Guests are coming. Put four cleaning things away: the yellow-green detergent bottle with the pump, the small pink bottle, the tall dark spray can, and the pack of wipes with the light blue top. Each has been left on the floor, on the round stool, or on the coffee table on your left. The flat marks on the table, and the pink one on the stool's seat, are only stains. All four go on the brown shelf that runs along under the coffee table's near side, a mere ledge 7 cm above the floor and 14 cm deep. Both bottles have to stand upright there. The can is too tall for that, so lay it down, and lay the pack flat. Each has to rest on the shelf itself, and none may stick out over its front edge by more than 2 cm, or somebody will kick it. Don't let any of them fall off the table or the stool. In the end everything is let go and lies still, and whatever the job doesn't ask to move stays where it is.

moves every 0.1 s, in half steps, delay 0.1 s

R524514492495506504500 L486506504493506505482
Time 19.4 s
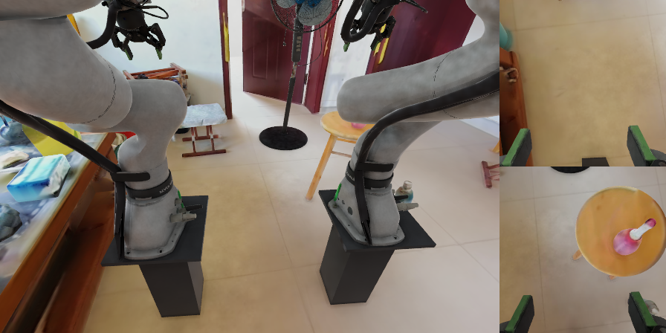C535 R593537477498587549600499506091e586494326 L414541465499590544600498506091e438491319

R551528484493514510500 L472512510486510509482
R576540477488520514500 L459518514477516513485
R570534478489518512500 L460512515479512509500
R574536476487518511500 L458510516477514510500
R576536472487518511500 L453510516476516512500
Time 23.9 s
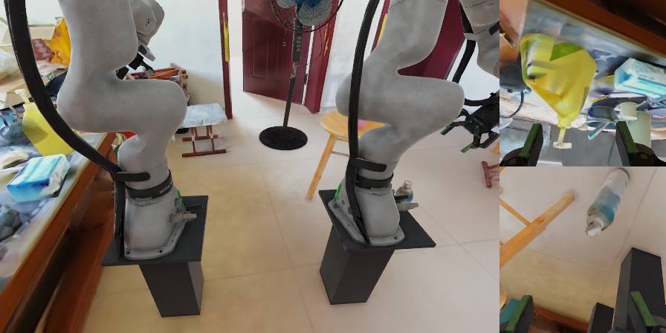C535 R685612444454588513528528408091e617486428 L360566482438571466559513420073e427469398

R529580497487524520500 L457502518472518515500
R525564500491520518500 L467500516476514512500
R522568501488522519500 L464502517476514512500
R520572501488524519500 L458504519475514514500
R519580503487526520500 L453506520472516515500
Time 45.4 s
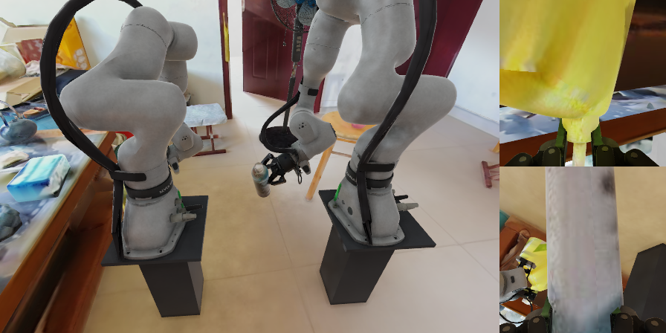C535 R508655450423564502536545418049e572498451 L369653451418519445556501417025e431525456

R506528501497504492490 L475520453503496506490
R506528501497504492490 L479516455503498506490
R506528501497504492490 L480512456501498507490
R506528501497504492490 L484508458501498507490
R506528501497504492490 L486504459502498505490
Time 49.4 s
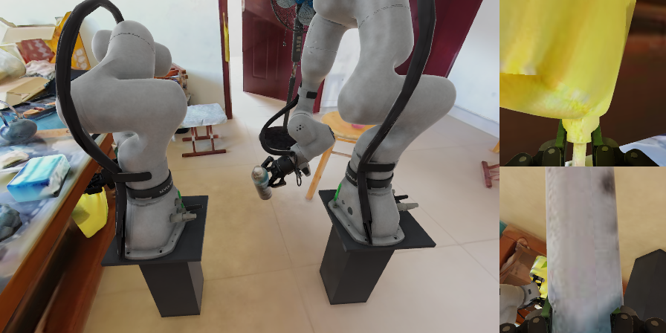C535 R509658450426567502536543417049e570501452 L320661436419522445557502418025e409535455

L497524489501500494490
L497524489
L497524489
L497524489
R484500501512488499490 L497524489501500494540
R468504501523476499490 L498524490500500496540
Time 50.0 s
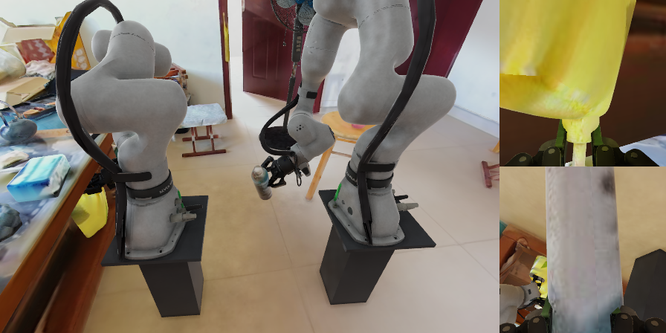C535 R509658450426567503536543417049e569501452 L319662436419522445557502418025e408535455

R454506501533466497490 L501524494500502496540
R445510498538460497490 L509528496501502494540
R443514497539456496490 L514532496500502491540
R447516497540456496490 L516532495500500491536
R457518500536462496490 L542530511500500491526
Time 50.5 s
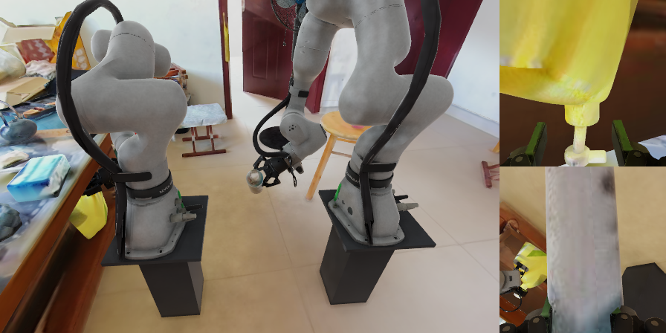C535 R501658450426567500551557436049e564501451 L317660436419521445557502418071e408535455

R465520502531466496490 L566528528500500491515
R474522502530470495490 L590524543500500491505
R483522502522478496490 L588520540499500493500
R483522502522478496490 L594514541499498493500
R481524501522476496490 L597510540499498493500
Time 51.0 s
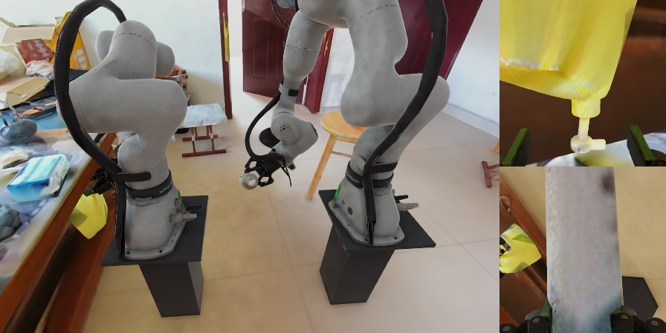C535 R494658450427568498562566459049e557501448 L325661443418521447555503416091e412534456

R477524501524474497490 L603510541497496492500
R479524500520480497490 L588510531498496490500
R480526499520478497490 L591510532498494490500
R480528499522476496490 L594508532498492490500
R478528499525474495490 L603508536500490491500
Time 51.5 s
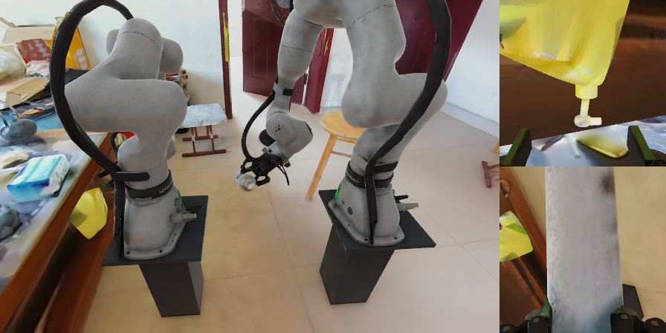C535 R490659451427569497567570476049e553501447 L338660451418521447555504417091e419533457

R481528501521480495490 L589510529500492491500
R479528500521478495490 L594506527502486492500
R478530499522476496490 L600502521506480494500
R477530501527472496490 L608500523508474493500
R483530502520478497490 L590504518506480492500
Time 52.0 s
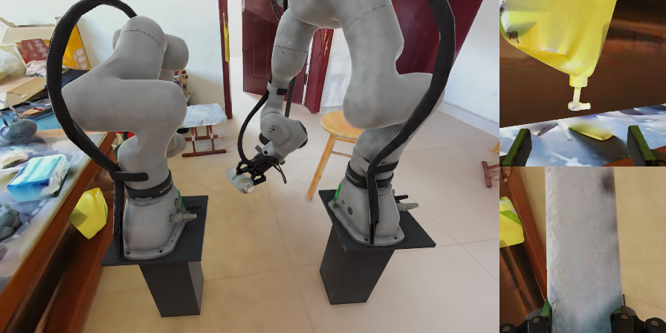C535 R486659451428570497570571492049e550501445 L350658457421522442560507421091e423532457

R478532502524476497490 L594502516512474495500
R474532502529470497490 L601500510515466497500
R478532502525474495490 L590502505515468497500
R470532500530470495490 L596500510520464497500
R465534502532466494490 L604496509522458498500
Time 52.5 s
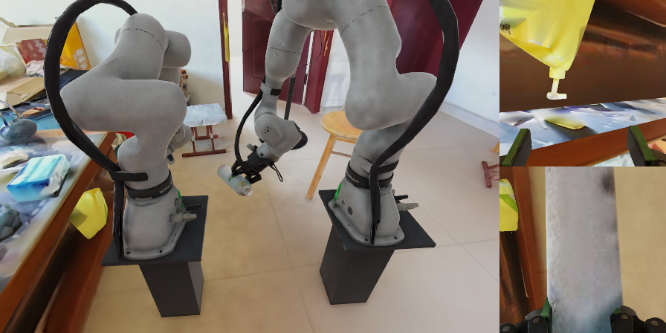C535 R481660451429571496569570514049e544502442 L364655462433527431573514434091e425529457

R461534502540460494490 L614494511525452500500
R458536503541458495490 L619492515527448501500
R455536503542456493490 L618492517529448502500
R455538503542456493490 L616492516529446502500
R453540507542456493490 L614494515529446502500
